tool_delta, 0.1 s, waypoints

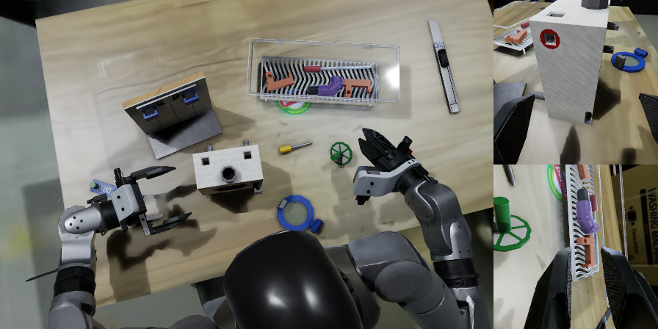R 211 838 190, -50 45 74, 9 -83 56, 21. L -120 836 93, 91 24 34, 36 -2 -93, 80. Camera 931, 0 99 17, 100 0 0

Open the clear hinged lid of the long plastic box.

R487501503495492495501 L503505498507503501501
